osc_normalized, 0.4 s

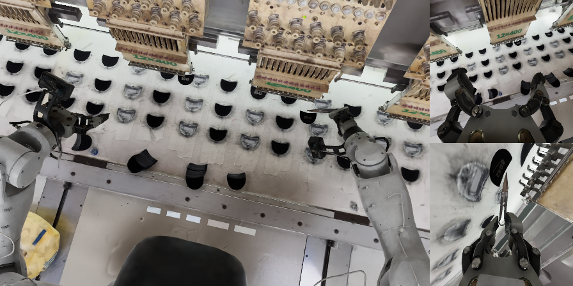R 656 -319 55, 73 29 -62, 44 50 75, 13. L 464 346 265, 80 -22 -56, -27 -96 -1, 120. Camera 180 -44 1194, 26 6 -96, 21 -98 0

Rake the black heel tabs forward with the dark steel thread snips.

[-0.053, -0.007, -0.001, 0.000, 0.000, 0.000, 1.00, 0.000, 0.000, 0.000, 0.000, 0.000, 0.000, -1.00]
